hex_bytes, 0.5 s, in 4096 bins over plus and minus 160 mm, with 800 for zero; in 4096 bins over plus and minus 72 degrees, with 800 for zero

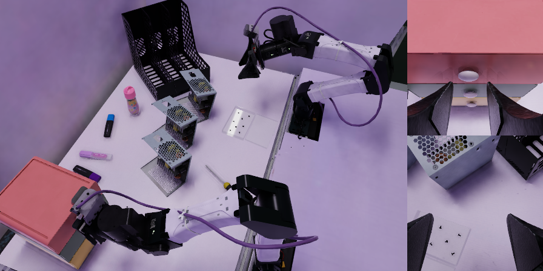R 135 753 881, -91 40 4, 11 13 99, 82. L -308 753 303, -89 22 40, 41 0 91, 37. Camera 942, 0 80 60, 100 0 0

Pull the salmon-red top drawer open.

8008008008008008000007FC80480B8037FC805901
